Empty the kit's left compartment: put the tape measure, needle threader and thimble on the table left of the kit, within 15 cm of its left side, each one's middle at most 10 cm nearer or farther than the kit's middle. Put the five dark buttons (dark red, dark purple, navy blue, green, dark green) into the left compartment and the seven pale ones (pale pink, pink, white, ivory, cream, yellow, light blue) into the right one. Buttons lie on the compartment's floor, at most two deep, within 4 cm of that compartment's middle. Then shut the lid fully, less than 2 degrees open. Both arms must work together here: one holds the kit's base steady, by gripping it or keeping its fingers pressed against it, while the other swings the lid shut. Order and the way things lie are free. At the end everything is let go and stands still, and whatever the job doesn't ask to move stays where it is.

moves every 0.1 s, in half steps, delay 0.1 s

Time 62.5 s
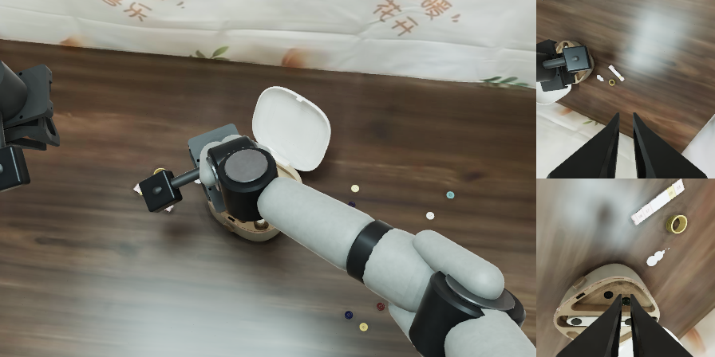C565 R488770374494598517462482591009e547687304 L439725368529596498405528484014e427650300

R494506499500498502507
R494500499500498502507
R496492500500500502505
R496486500
R509476487500498500500
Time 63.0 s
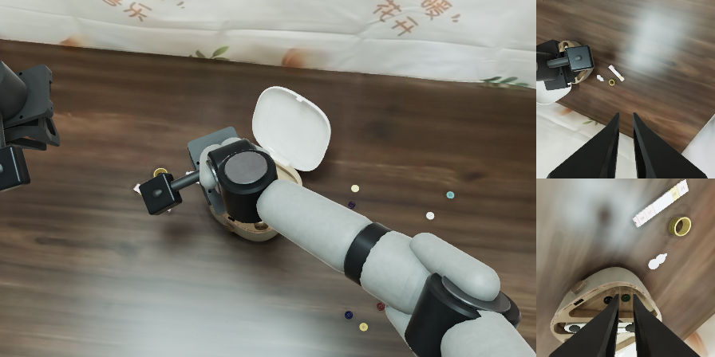C565 R487771374493598517461482590015e549687303 L439725368529596498405528484014e427650300

R525472475498496498500
R559480449493492495500
R585488432491490495500
R607496414489488493509
R620502406489486491509
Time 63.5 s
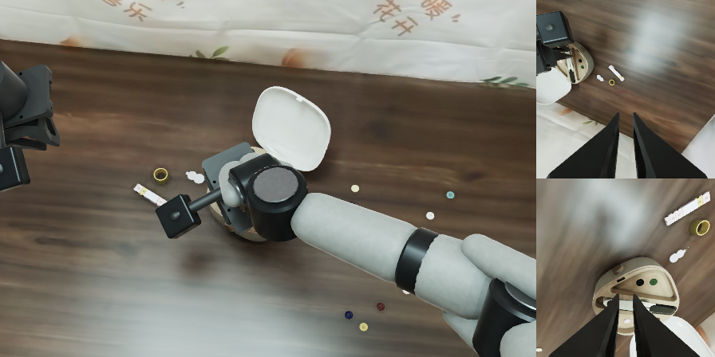C565 R498765360492599513452485587018e566683300 L439725368529596498405528484014e427650300

R624504400489486489505
R620504398489484491500
R605510410489486493500
R594520421491488493500
R566530440493492495500
